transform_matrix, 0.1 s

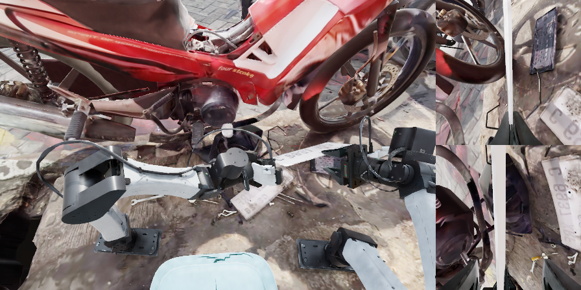R 223 -282 318, 57 48 -67, -67 -20 -72, 49. L 233 -129 280, 50 -81 -29, -70 -19 -69, 2. Camera -80 -6 834, 55 7 -83, 7 -100 -4
right matrix: 0.476 -0.669 0.571 0.223 -0.855 -0.200 0.479 -0.282 -0.206 -0.716 -0.667 0.318; gripper: 0.049
left matrix: -0.504 -0.702 0.503 0.233 -0.551 -0.187 -0.813 -0.129 0.665 -0.687 -0.293 0.280; gripper: 0.002

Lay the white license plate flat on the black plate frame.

right matrix: 0.413 -0.663 0.624 0.246 -0.894 -0.166 0.415 -0.282 -0.172 -0.730 -0.662 0.306; gripper: 0.050
left matrix: -0.504 -0.703 0.502 0.233 -0.550 -0.187 -0.814 -0.128 0.666 -0.686 -0.293 0.280; gripper: 0.000
